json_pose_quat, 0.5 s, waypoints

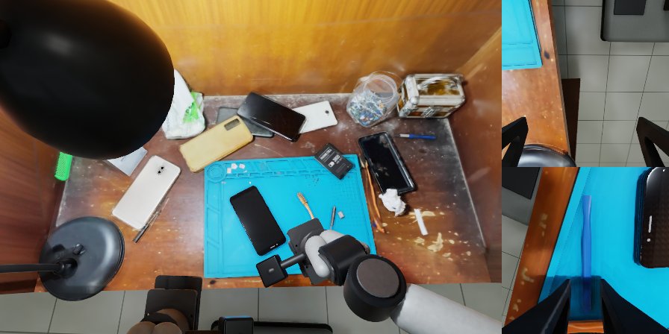R 416 -34 21, -5 6 -100, 91 42 -2, 24. L 305 180 135, 0 0 -100, -100 1 0, 89. Camera 373 69 635, 37 2 -93, 2 -100 -1
{"right": {"position": [0.416, -0.034, 0.021], "rotation": [0.035, -0.538, -0.842, -0.013], "gripper": 0.024}, "left": {"position": [0.305, 0.180, 0.135], "rotation": [0.002, -0.704, 0.711, 0.000], "gripper": 0.089}}

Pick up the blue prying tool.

{"right": {"position": [0.417, -0.033, 0.019], "rotation": [0.032, -0.538, -0.842, -0.016], "gripper": 0.015}}
